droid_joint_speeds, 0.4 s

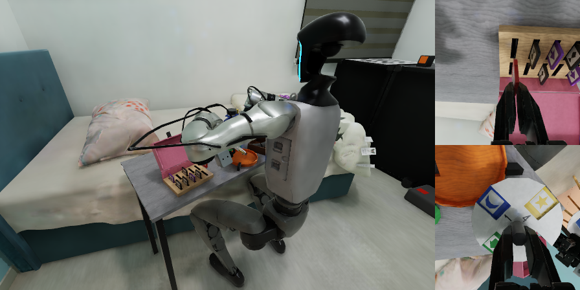R joints -76 -34 53 6 -23 -72 67, 225 40 207, -4 52 -85, -67 62 41, 15. L joints -24 70 -25 -26 43 -40 -68, 236 195 170, 34 3 -94, -10 99 -1, 4. Camera -272 501 563, 70 -51 -49, -59 -81 0

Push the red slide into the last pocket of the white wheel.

[0.00, 0.00, 0.00, 0.00, 0.00, 0.00, 0.00, 1.00, 0.01, 0.00, 0.00, 0.00, 0.00, 0.00, 0.00, 1.00]
